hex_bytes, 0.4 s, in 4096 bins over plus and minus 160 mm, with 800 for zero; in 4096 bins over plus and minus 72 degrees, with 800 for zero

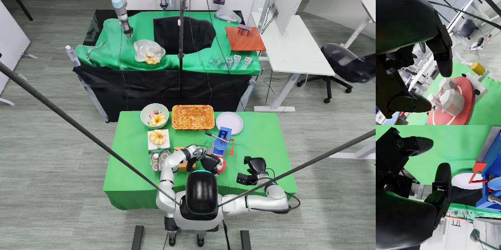R 340 1071 393, -7 96 26, -29 -27 92, 27, tips -3 70 125, 2 104 125, -40 49 63. L 156 1124 420, 41 85 33, -43 -13 89, 43, tips -14 -60 124, -14 -113 123, -51 -47 58. Camera 1265, 1 85 53, 100 -1 0

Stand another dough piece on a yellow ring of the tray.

800800800800800800AB580080080080080080080080080084D7E78C880080080079F800800800800800800800800800
